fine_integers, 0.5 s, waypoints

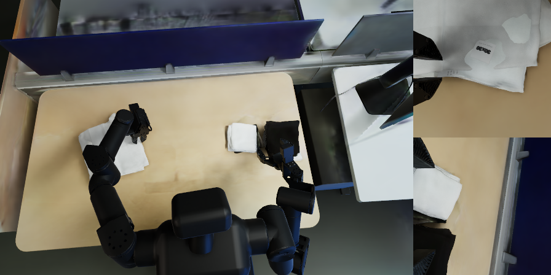R 375 -333 224, 80 21 -57, 26 -96 2, 108. L 492 322 40, -12 31 -95, 30 -90 -33, 28. Camera 75 -26 1302, 31 -2 -95, -8 -100 -1
37528,-33325,22414,-26622,-3699,-14013,10800,49230,32222,3993,-27761,-4606,925,2758

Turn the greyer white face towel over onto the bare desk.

37528,-33325,22414,-26622,-3699,-14013,10800,49060,32984,3041,-27648,-4550,877,2663
